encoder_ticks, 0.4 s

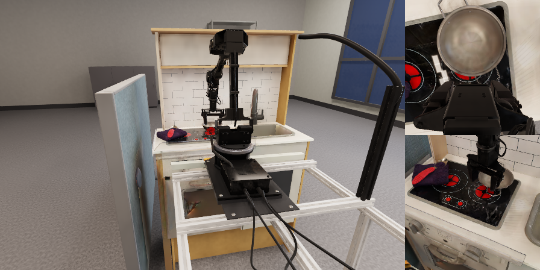R joints 0 13 19 -1 56 9, 319 -1 122, 2 0 -100, -16 -99 -1, 55. Camera -529 160 364, 94 -13 -33, -14 -99 -1
2053,2194,2263,2041,2687,2154,55

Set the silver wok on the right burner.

2030,2199,2266,2038,2682,2009,56
